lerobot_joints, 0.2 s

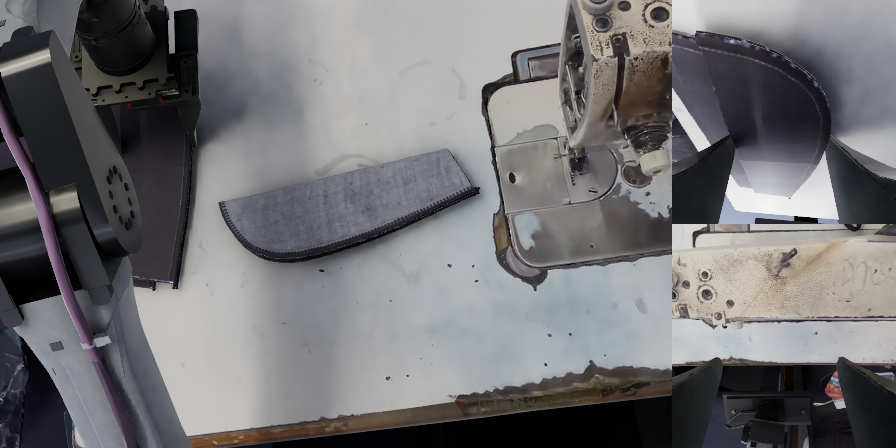R joints -12 86 111 -86 -6 -9, 280 -234 310, 49 0 -87, -1 -100 -1, 87. L joints 6 134 110 -67 -4 5, 404 251 18, -4 7 -100, 2 -100 -7, 68. Camera 9 2 727, 36 11 -92, -9 -98 -15
{"right_j1.pos": -11.6, "right_j2.pos": 85.6, "right_j3.pos": 111.1, "right_j4.pos": -86.4, "right_j5.pos": -5.6, "right_j6.pos": -8.9, "right_grip.pos": 100, "left_j1.pos": 6.0, "left_j2.pos": 134.2, "left_j3.pos": 109.7, "left_j4.pos": -67.3, "left_j5.pos": -4.2, "left_j6.pos": 5.2, "left_grip.pos": 78}

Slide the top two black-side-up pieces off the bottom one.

{"right_j1.pos": -11.6, "right_j2.pos": 85.6, "right_j3.pos": 111.1, "right_j4.pos": -86.4, "right_j5.pos": -5.6, "right_j6.pos": -8.9, "right_grip.pos": 100, "left_j1.pos": 6.1, "left_j2.pos": 133.9, "left_j3.pos": 109.6, "left_j4.pos": -67.4, "left_j5.pos": -4.6, "left_j6.pos": 4.9, "left_grip.pos": 92}
